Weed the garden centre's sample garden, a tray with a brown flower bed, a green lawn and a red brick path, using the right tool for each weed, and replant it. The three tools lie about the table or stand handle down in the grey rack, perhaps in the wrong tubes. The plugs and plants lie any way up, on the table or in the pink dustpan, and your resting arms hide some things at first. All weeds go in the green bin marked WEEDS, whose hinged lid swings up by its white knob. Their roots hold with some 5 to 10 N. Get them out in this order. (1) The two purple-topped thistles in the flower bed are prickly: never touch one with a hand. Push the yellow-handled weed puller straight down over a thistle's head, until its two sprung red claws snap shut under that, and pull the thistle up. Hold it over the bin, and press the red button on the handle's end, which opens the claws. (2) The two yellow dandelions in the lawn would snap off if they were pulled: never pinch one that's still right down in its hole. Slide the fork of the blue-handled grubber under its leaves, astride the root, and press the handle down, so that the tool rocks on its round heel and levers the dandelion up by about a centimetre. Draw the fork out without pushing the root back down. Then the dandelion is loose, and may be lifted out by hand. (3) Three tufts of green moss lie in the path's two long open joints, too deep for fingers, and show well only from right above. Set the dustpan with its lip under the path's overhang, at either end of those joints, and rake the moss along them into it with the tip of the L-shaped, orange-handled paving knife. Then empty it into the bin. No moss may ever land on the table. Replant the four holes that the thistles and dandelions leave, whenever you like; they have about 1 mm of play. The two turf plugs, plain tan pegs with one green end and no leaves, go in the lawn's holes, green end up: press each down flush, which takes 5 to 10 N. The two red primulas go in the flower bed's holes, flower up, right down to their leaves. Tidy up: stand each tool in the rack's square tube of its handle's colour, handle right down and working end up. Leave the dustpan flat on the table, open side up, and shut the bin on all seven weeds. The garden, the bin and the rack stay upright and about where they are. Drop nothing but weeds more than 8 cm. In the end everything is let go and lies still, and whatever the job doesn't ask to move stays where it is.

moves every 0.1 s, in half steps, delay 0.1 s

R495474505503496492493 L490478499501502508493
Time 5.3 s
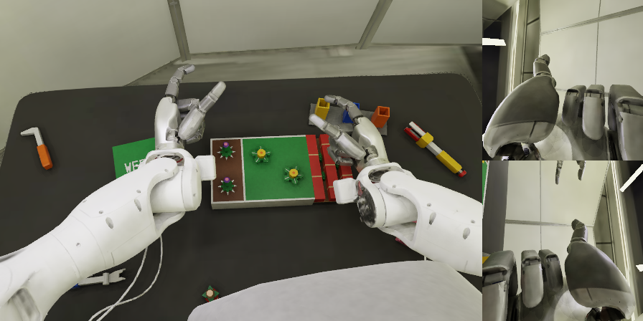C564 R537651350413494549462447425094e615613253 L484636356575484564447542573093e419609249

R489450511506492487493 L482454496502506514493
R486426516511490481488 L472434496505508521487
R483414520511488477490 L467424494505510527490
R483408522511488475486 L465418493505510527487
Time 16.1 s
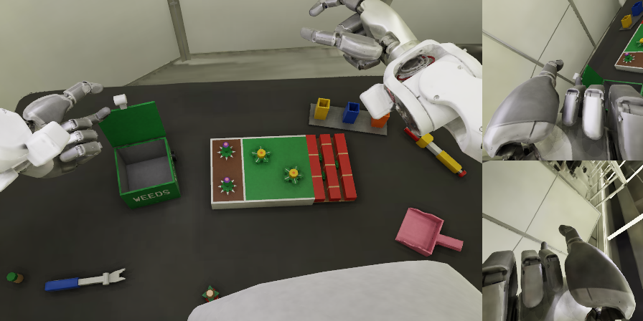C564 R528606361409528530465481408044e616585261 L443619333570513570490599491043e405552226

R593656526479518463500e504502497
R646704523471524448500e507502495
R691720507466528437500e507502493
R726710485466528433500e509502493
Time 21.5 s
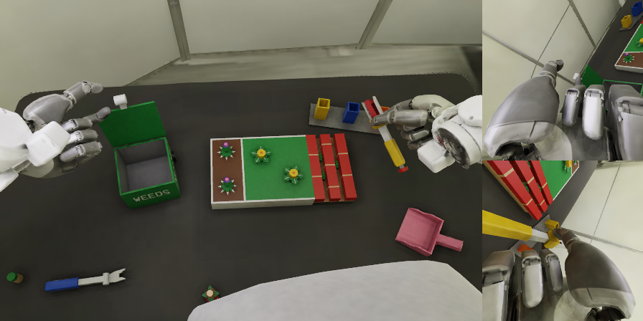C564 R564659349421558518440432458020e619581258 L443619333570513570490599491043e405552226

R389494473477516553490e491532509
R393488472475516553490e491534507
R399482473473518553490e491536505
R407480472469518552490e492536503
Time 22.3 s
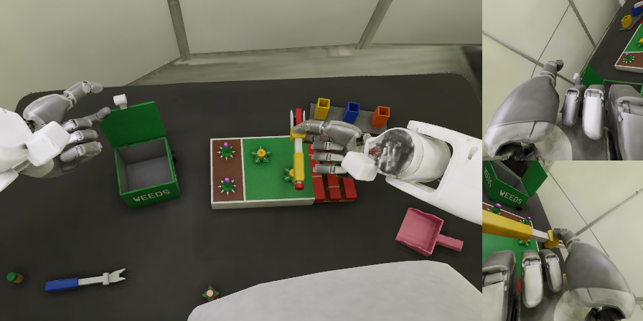C564 R521650336406496533507400507020e615596260 L443619333570513570490599491043e405552226

R444474479464516542490e492532497
R452474480465514538490e493532495
R460476483467512536490e495530493
R466478483470510532490e495528493
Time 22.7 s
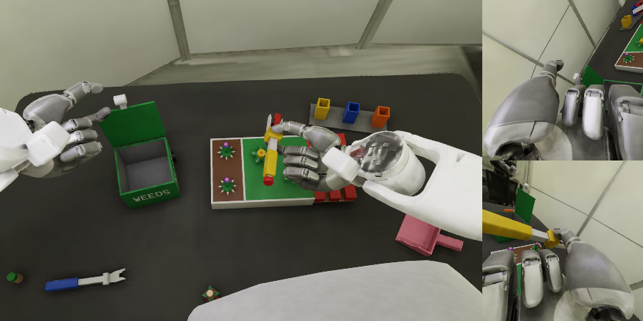C564 R510643332414479547538412530020e614602259 L443619333570513570490599491043e405552226

R472480486470510528490e495524493
R477482489473508525490e497520496
R481484489479506521490e497518496
R487488492484504516490e497514496
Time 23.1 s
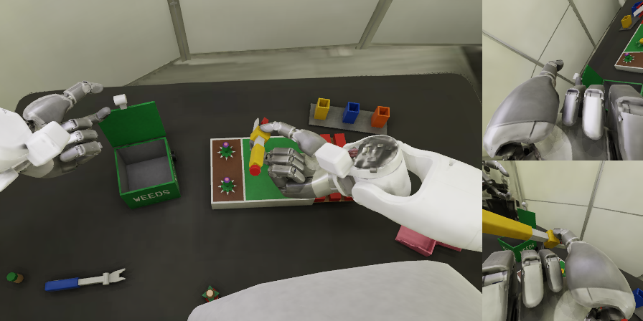C564 R505639330422473557556429543020e613607258 L443619333570513570490599491043e405552226

R491492495487502510490e499510496
R495496495493502507490e498506498
Re500502498
hold
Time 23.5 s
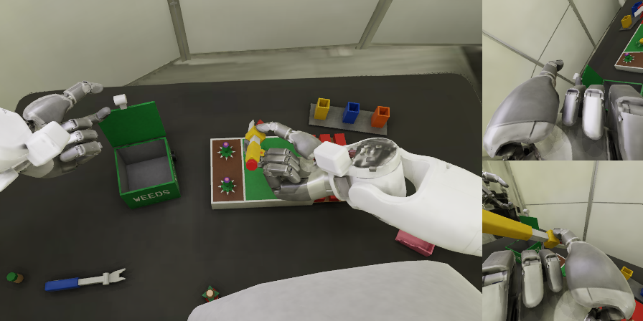C564 R504637329425472559560435546020e612609258 L443619333570513570490599491043e405552226

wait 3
Le500500500
L500500500501502504500e500500502
L500502502503504508500e500502502
L499504506507506511500e501502504
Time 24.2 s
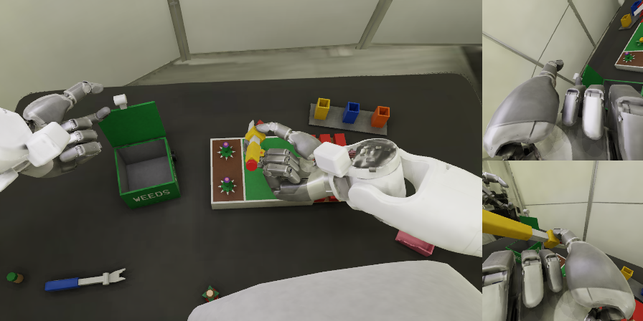C564 R504637329425472559560435546020e612609258 L443619333571515569487599492043e405552227

L499504508508506515500e501504506
L499502510510508519500e499504506
L498502512513510522500e499506506
L500502512515510524500e499506508
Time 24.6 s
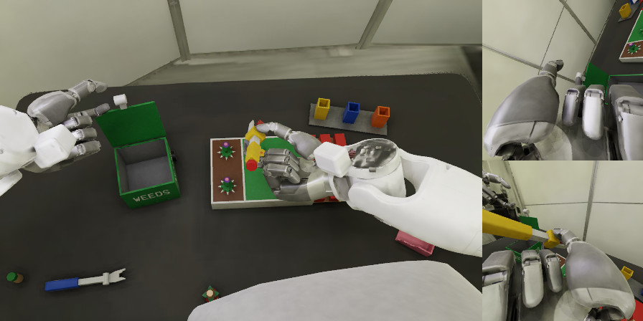C564 R504637329425472559560435546020e612609258 L443619336573519565473596501043e406553228

L502502514517512526500e501506508
L504498517518514529500e501508510
L504496517520516531500e501508508
L508494517524518531500e501510510
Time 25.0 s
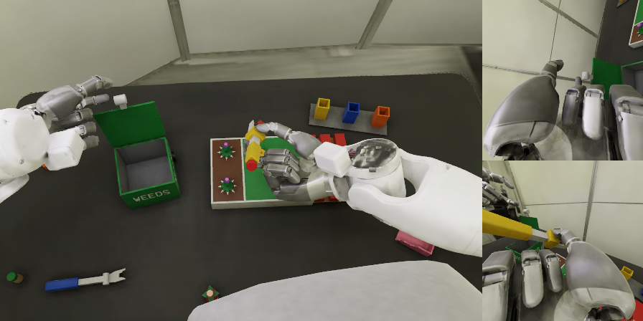C564 R504637329425472559560435546020e612609258 L444619339575527561454587519043e406554230

L512490520526518532500e501510510
L514488520528520534500e501510510
L518486518530522534500e501512510
L524484517530522534500e501512510
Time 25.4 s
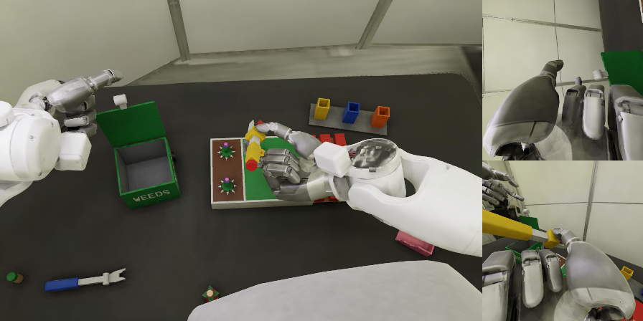C564 R504637329425472559560435546020e612609258 L447617343576534555439566544043e406557232

L528482514532524534500e501512510
L535480511534526533500e501514510
L539478509536528533500e501514510
L542478505536530533500e501514510
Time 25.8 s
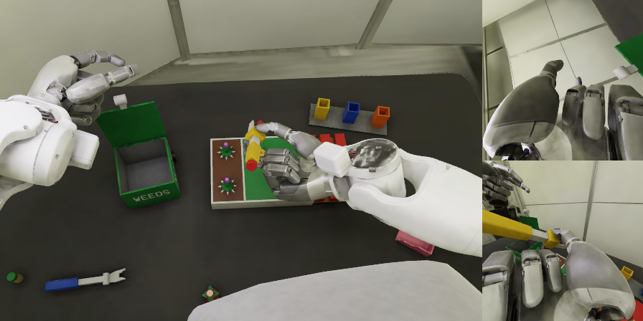C564 R504637329425472559560435546020e612609258 L454612346577541549437534570043e406559234

L544480500536530533500e501514510
L549484494536530533500e501516510
L552486489536532531500e501516510
L552488485536534531500e501516508
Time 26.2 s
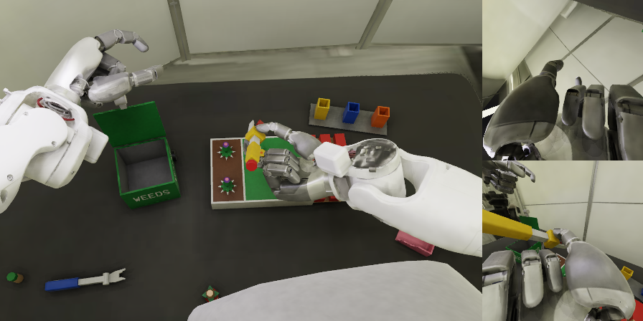C564 R504637329425472559560435546020e612609258 L466608345577548542456493590043e406563237

L551492478536534531500e501516508
L550496474535532529500e499514508
L548500472535532527500e501516508
L547504468535534527500e501516508
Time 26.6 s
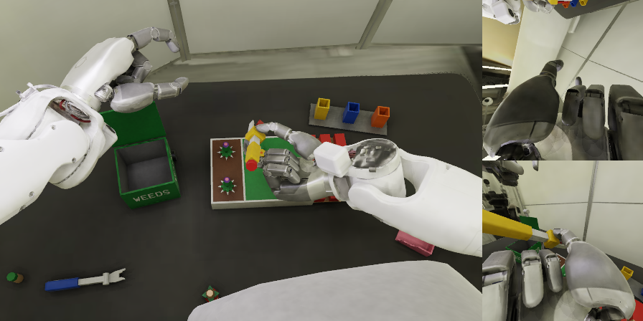C564 R504637329425472559560435546020e612609258 L476606341576554537481464591043e406566238

L545510466531534528500e501514506
L541514465531532526500e499514506
L535516464529532526500e499514506
L531520464527530526500e499514504
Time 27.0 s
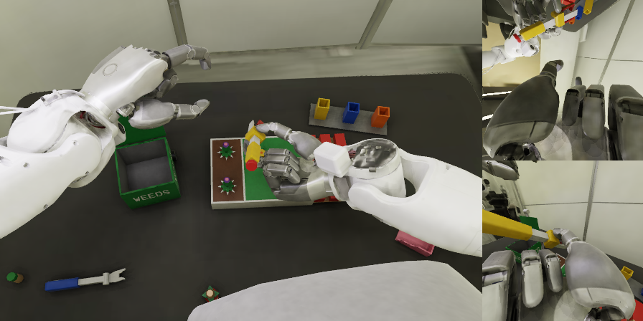C564 R504637329425472559560435546020e612609258 L485609333572562532513443581043e406569240

L527522465525528523500e499514504
L521524466523526521500e499512504
L516524470521524521500e499510504
L514524472520524519500e499510504
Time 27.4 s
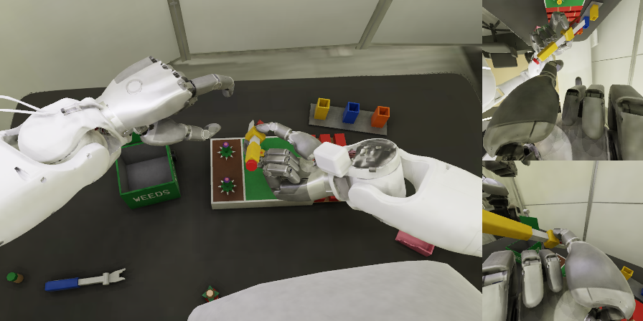C564 R504637329425472559560435546020e612609258 L490614326567568529539434564043e406572241

L509524475518522516500e500510502
L507522479514518516500e500510502
L507520481512514514500e500508500
L504518484511512511500e500506500
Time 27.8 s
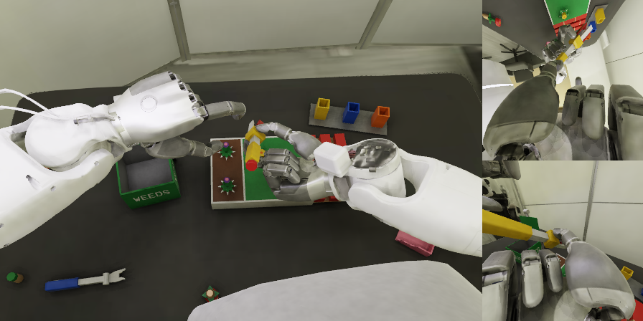C564 R504637329425472559560435546020e612609258 L492619321562573529555433550043e406574241

L502514488509510509500e500504502
L501510492507508507500e500502500
L501504496504504503500e500502500
Le500502500
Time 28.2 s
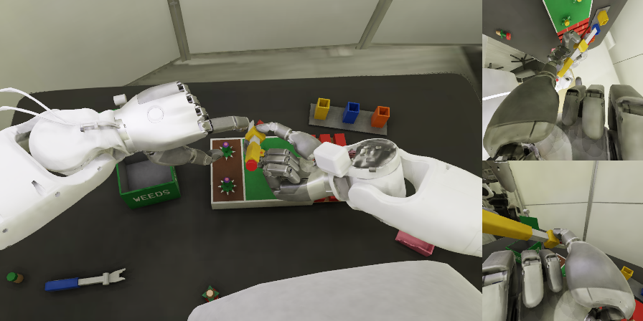C564 R504637329425472559560435546020e612609258 L493621319560574529561434544043e406575242

hold
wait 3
L511516508500502500500e510506515
L541552524504506497500e536520551
L567576529505508495500e557534570
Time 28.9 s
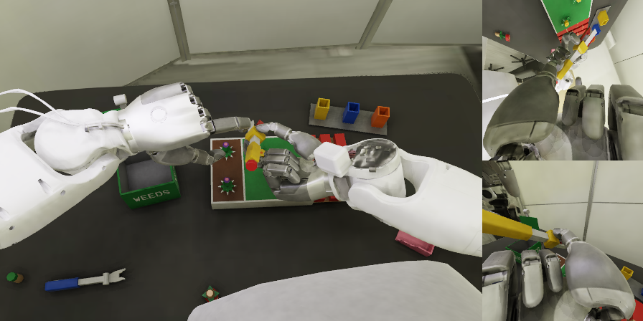C564 R504637329425472559560435546020e612609258 L498628323562573529561432541043e410577247

L560564518503508494500e549532555
L528526504e521514523
L506504499
hold
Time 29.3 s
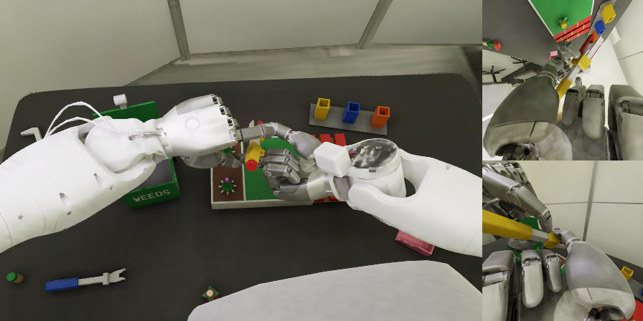C564 R504637329425472559560435546020e612609258 L504634324565571528561430538043e416581253

hold
hold
L500498502500500500460
L500500500500500500460
L498500500500500500490
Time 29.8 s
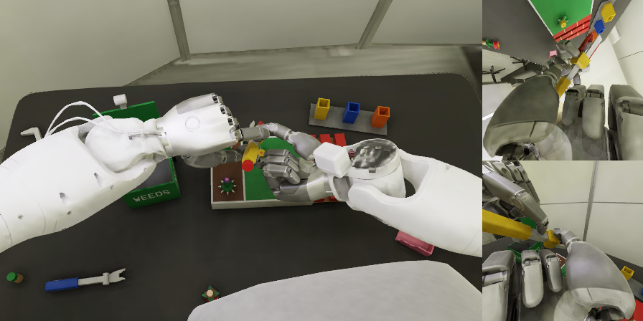C564 R503637329425472559560435546020e612609258 L504633324565571528560430538011e416580253

L498500500500500500492
L500502500500500502492
L500502500500500502492
hold
hold
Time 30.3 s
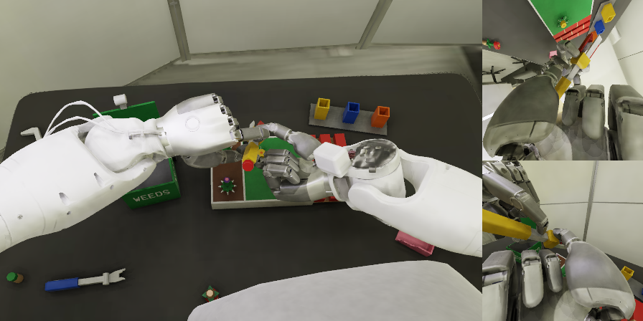C564 R503637329425472559560435546020e612609258 L504633324564571528561430538011e416580253

hold
hold
R500500500500500500526
R500500500500500500526
R500500500500500500519
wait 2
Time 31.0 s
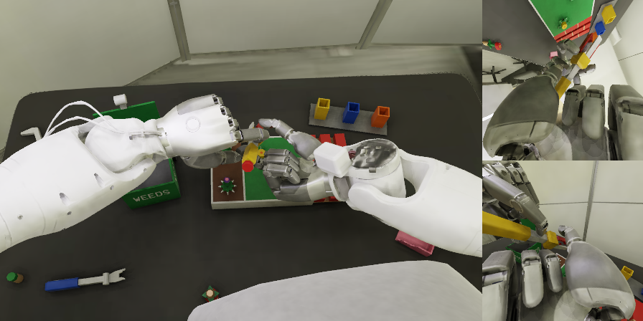C564 R504637329425472559560435546040e613609257 L504634324564572528561431538011e416580253

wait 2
R509504493
R518506486
R522508485
R522508485
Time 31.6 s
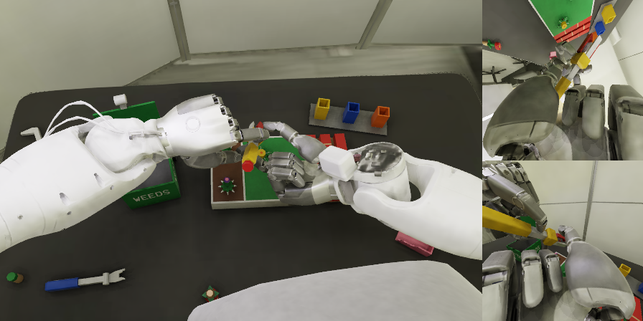C564 R507638327425472560560435546040e615608256 L504634324564572528561431538011e416580253

R513506490
R513506490
R518508484
R522510485
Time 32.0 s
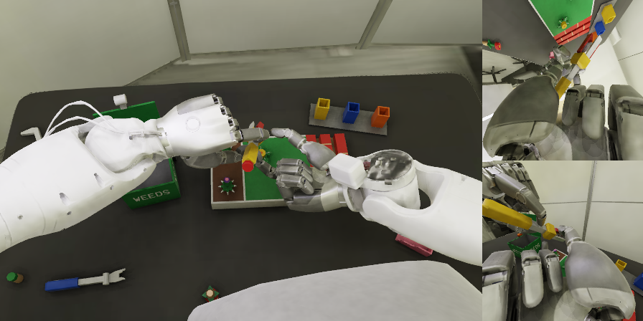C564 R510640324425472560560435546040e618608253 L504634324564572528561431538011e416580253

R520508484
R516506486
R516478488
R516452488
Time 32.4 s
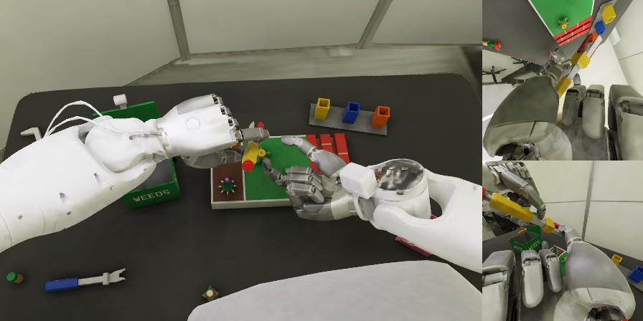C564 R514639320424472559560435546040e622607250 L504634324564572528561431538011e416580253

R509450495
R504458501
R502478500
R500496500
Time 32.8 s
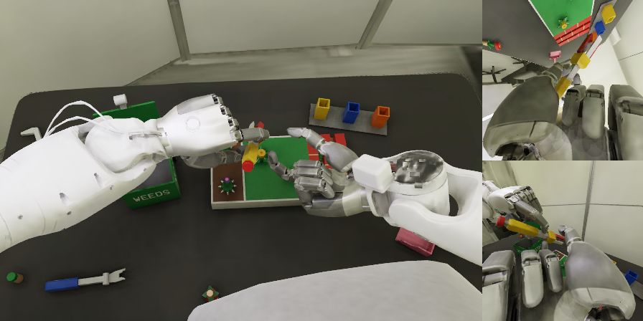C564 R515630320425472559560435546040e624604249 L504634324564572528561431538011e416580253

hold
hold
L497500504494494497492e498502498
L490504513479482493492e493510493
L481514522461468491492e485518488
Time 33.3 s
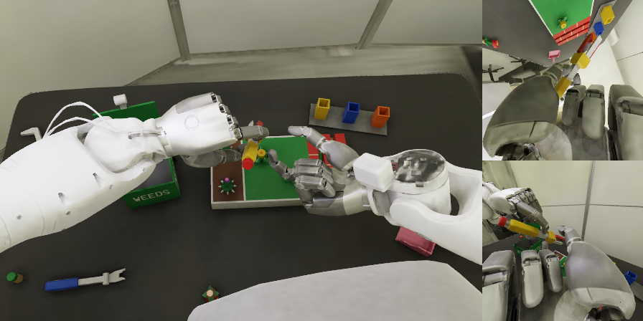C564 R515630320425472559560435546040e624603249 L503634326564572527556432547011e415582252

L471524522445458489492e482522482
L464534513433456485492e479524477
L462540501429460487492e479524475
L465542487429466489492e479522475
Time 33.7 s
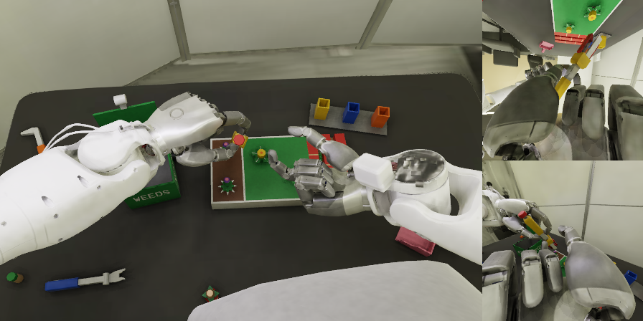C564 R515630320425472559560435546040e624603249 L495641329565575511529462588011e411586248

L471538476437474490492e483518478
L479530473451484492492e486512480
L488516480471492494492e491508489
L497506492490496499492e497502496
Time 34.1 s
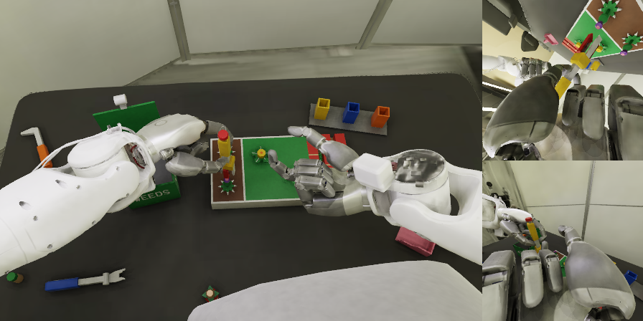C564 R515630320425472559560435546040e624603249 L491647324570571493514495599011e408589245

hold
hold
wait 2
L500508500500500502492
L500518500497500506492
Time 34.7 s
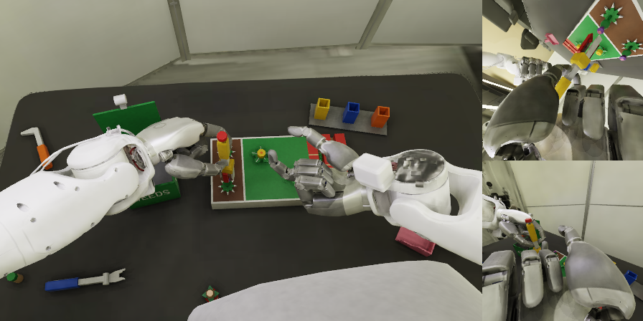C564 R515630320425472559560435546040e624603249 L491648324569572493513496599011e408589244

L502524500
L502528500
L500530498
L500528498
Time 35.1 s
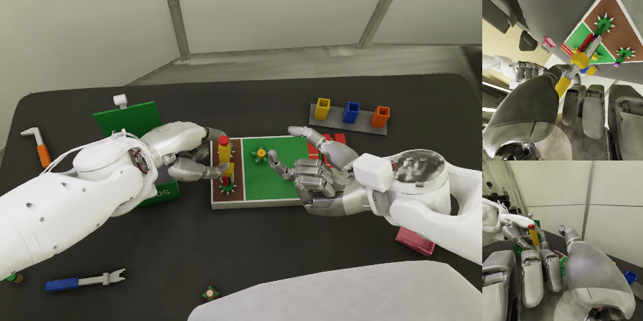C564 R515630320425472559560435546040e624603249 L491653324568573493513498599011e409591246

L500526498
L502528498
L502524498
L500520498
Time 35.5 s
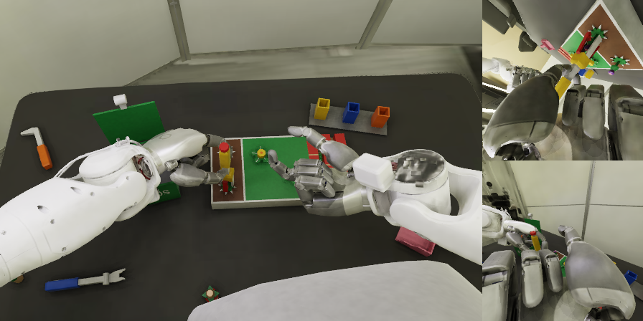C564 R515630320425472559560435546040e624603249 L491659324568573493513498599011e410593247

L500510500
hold
L500484498
L500466498
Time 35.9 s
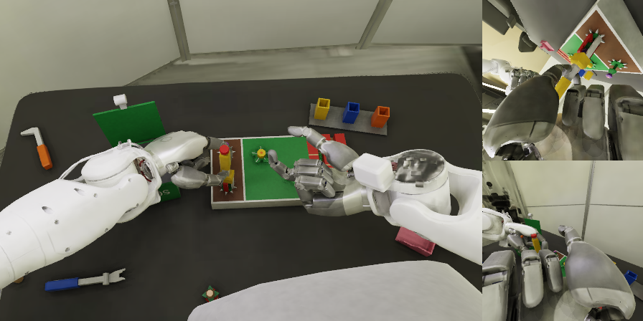C564 R515630320425472559560435546040e624603249 L491659324568573492514498599011e410593247

L500456502
L500456502
L500440500
L500424500
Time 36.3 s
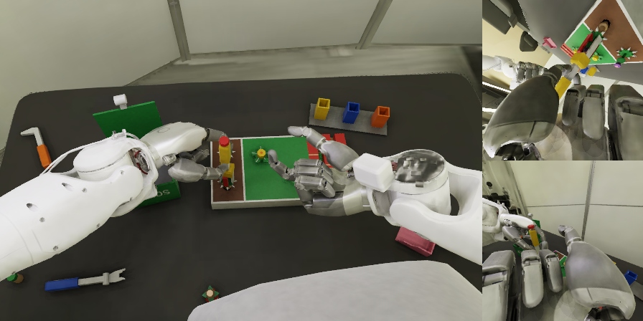C564 R515630320425472559560435546040e624603249 L491646324568573492514498599011e408588244

L498416502
L498414502
L498434502
L500454500
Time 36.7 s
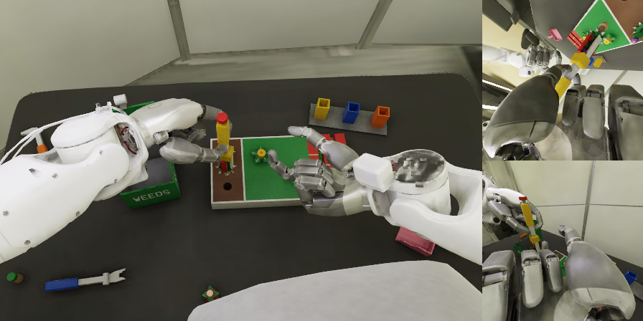C564 R515630320425472559560435546040e624603249 L491631324568573493513497599011e406583242

L500478498
L500494500
hold
hold
